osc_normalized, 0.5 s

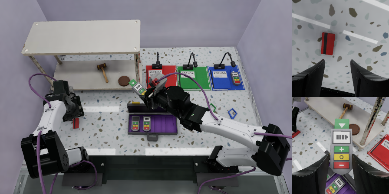R 251 16 249, 66 73 -18, 73 -68 -3, 40. L 219 361 72, 30 11 -95, 33 -94 -1, 50. Camera -176 -5 964, 49 2 -87, 0 -100 -2

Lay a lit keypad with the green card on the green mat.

[0.279, -0.348, -0.073, -0.025, 0.007, -0.247, 1.00, -0.024, 0.111, -0.079, 0.025, -0.098, -0.161, -0.16]
